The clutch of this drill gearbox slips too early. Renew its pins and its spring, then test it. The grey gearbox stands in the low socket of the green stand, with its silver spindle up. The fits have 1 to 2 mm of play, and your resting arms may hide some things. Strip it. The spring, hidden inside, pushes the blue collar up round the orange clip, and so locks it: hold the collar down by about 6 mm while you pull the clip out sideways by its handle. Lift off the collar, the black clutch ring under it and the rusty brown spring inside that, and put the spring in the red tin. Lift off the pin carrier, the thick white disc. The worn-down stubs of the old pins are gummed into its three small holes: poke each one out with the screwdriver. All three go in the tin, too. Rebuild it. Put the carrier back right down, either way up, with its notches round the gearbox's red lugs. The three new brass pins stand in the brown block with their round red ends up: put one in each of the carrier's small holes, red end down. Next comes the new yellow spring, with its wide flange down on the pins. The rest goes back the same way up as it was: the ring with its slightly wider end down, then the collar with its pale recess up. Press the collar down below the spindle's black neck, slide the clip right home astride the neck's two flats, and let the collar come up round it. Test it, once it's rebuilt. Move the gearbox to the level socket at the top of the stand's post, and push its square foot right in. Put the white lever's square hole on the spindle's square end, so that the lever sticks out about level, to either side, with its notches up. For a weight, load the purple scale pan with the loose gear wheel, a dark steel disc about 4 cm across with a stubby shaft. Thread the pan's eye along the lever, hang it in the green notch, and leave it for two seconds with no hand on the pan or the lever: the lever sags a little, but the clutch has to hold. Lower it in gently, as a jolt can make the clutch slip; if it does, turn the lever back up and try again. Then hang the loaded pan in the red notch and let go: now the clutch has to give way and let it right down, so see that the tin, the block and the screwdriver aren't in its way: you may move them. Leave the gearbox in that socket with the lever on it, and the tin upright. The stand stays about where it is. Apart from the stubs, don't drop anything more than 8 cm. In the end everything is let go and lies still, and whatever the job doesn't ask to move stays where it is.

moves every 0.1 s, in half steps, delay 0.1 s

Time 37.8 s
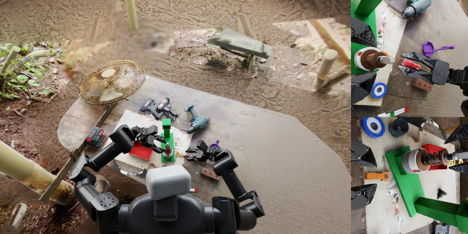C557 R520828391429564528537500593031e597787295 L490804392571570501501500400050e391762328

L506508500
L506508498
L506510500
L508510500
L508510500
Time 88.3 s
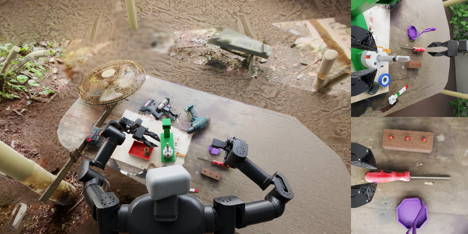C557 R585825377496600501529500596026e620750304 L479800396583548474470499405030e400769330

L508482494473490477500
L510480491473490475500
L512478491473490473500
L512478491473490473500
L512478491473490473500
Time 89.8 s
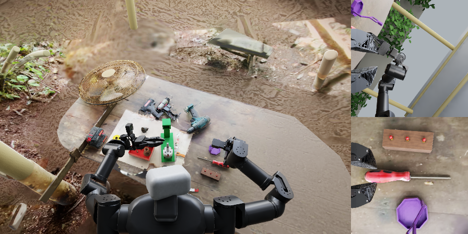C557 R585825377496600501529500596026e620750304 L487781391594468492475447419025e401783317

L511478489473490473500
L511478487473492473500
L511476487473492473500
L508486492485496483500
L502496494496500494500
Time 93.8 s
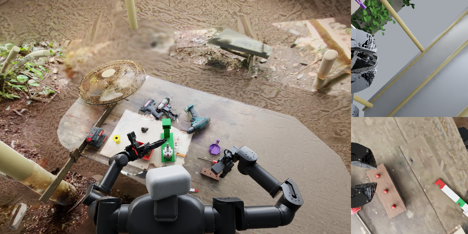C557 R572828356487598489435500576026e625742294 L490775389584447510467436431025e404791306

R498512498
R498510498
R498510498
R498512498
R498512498
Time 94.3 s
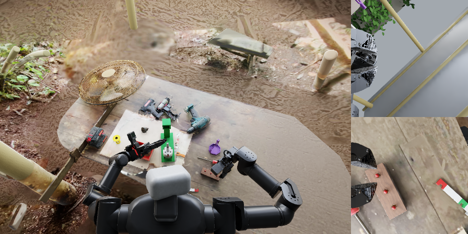C557 R572831356487598489435500576026e625744294 L490775389584447510467436431025e404791306

R498510498
R498508498
R500508498
R500510500
R500512500
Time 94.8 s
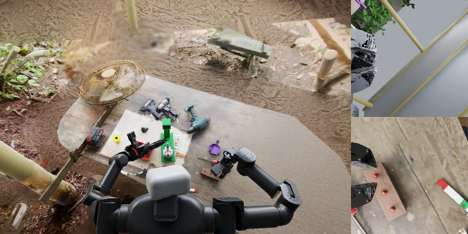C557 R572833356487598489435500576026e625744294 L490775389584447510467436431025e404791306

R498510498
R498504498500500500474
R498502498500500500474
R498502500500500500483
R498502498500500500494
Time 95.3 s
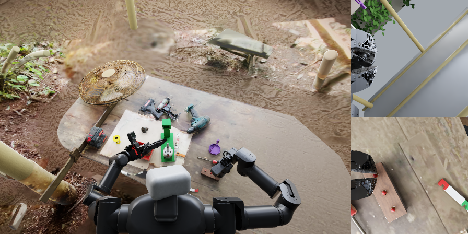C557 R572834356487598489435500576007e624745294 L490775389584447510467436431025e404791306

R498502498500500500494
R498502498500500500494
R498502500
R498502500
R500502498
R498502498
R498488500
R500476500
R500466502
R500464502
R500452502
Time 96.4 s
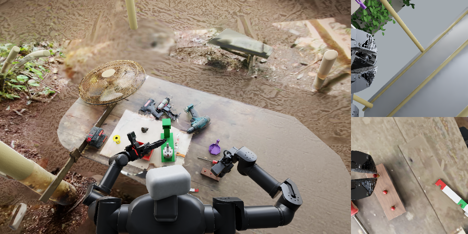C557 R572830356486598488435500576007e625743294 L490775389584447510467436431025e404791306

R500442504
R485450513504502508494
R469466518505504518494
R453468521506506528494
R445462527508510534494
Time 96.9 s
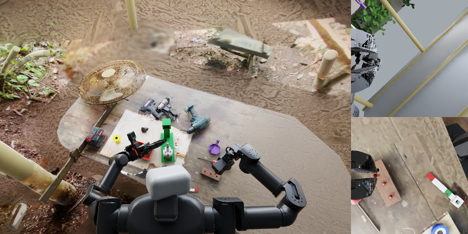C557 R567819358477597490437493577007e626738293 L490775389584447510467436431025e404791306

R445458527508510536494
R445460525508510536494
R445460527506510534494
R443460525506510536494
R441460527508510538494
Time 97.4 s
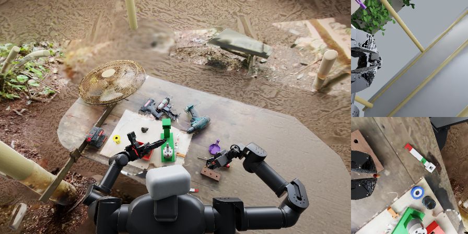C557 R551808364446584500451468581007e626736292 L490775389584447510467436431025e404791306

R445464525506510536494
R443464525506510536494
R441464523506508536494
R441462521506508536494
R439462523506510536494
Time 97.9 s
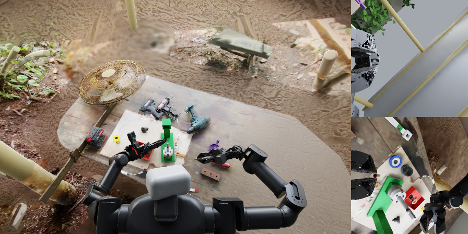C557 R535798371422561511472450582007e626739292 L490775389584447510467436431025e404791306

R439462523504510536494
R439462523504508538494
R441462523506508538494
R441464523506510538494
R439462523506510538494
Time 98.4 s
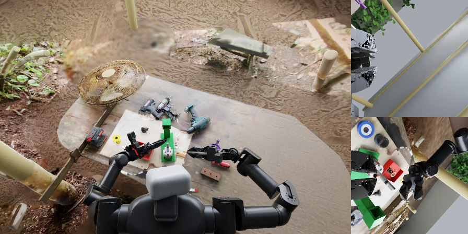C557 R520787378407531521498440580007e623750295 L490775389584447510467436431025e404791306

R439464521506508538494
R439462523506508538494
R441462523506510536494
R441460523506510538494
R439462523506508538494
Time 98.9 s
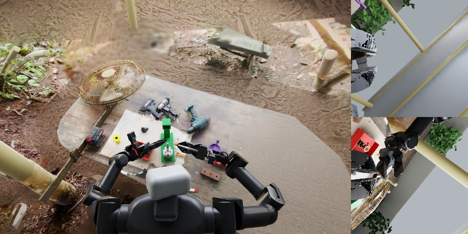C557 R505776384405497531526439575007e615766297 L490775389584447510467436431025e404791306

R463480514503504522494
R488494503500502506494
hold
hold
hold
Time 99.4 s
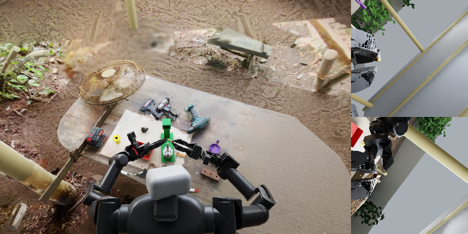C557 R499773387407485534536441573007e608775299 L490775389584447510467436431025e404791306

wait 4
L518488501502500504500
L534478502502500506500
L526478501504500502475
L510490497502500500475
L504498498500500500483
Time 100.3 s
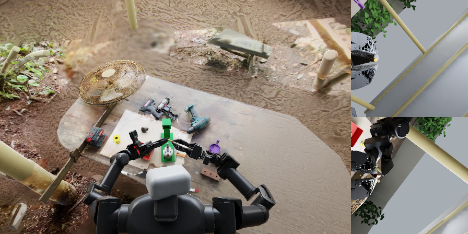C557 R499772387407485534536441572007e608775299 L494772389585449510469436430012e405791307

L502500498500500500493
L502500500500500500493
L502500500500500500493
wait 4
R500500500500500500519
R500500500500500500519
R500500500500500500516
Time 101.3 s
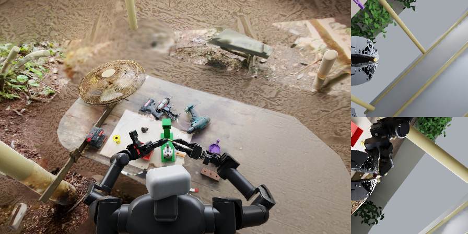C557 R499772387407485534536441572014e608775299 L494772389585449510470436430007e405791307

R500500500500500500507
hold
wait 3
R502502500
R506502498
R510502497
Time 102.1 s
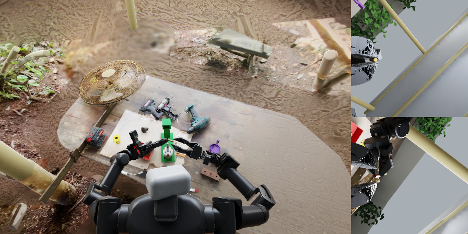C557 R499772386407485533536441572025e609775299 L494772389585449510470436430007e405791307

R512504499
R510502499
R510504499
R512502499
R512502499
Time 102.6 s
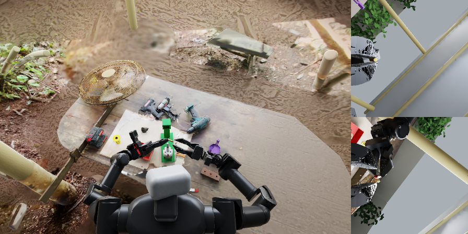C557 R501773385407485533536441572025e609774298 L494772389585449510470436430007e405791307

R510502499
R506502502
R504502502
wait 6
R498504500500498498500e498500502
R492516498498498492500e500498504
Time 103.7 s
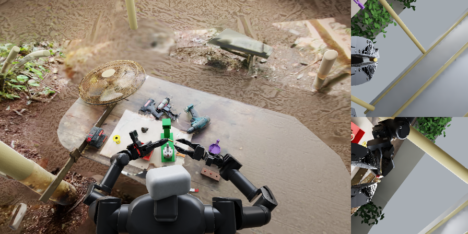C557 R502773385407485533535441573025e610773297 L494772389585449510470436430007e405791307

R484532499495496484500e502496506
R477548491495492476500e504492508
R477562489492492470500e505488510
R481574487490492464500e507486510
R489584485490492459500e509484512
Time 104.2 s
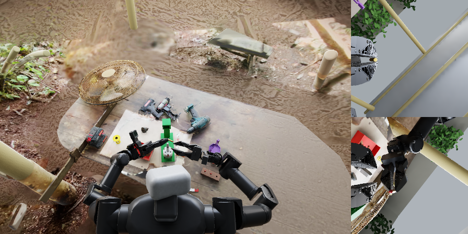C557 R499786385405506530520440578025e611772299 L494772389585449510470436430007e405791307

R501592484487492455500e509482514
R513594481485492453500e509480514
R529594480483494449500e509478514
R545590480483496449500e511476513
R561580481483500449500e511476511
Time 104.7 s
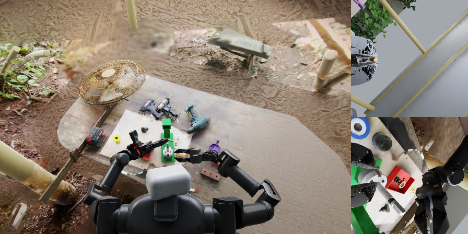C557 R503812381416550521491450586025e613767302 L494772389585449510470436430007e405791307

R573572480481504449500e511476509
R581556478481506453500e511476509
R589542475482508455500e511474509
R593530475482512457500e510476507
R589516475482514461500e508478508
